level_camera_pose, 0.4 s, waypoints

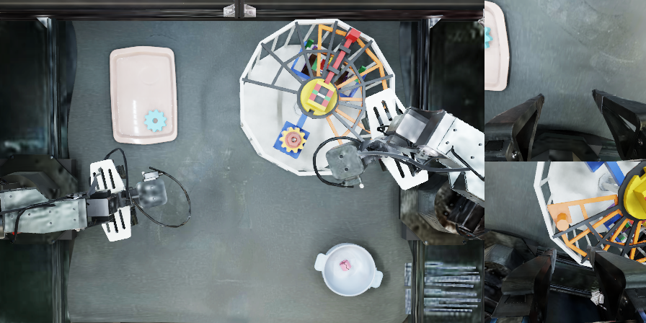R 243 665 20, 0 100 0, -38 0 92, 35. L -237 803 -91, 10 99 2, 23 0 -97, 60. Camera 897, 1 100 -3, 100 -1 0
R561666255500600500462500592035 L441701227510599502523500403060

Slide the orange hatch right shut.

R561667256501600500463501593036
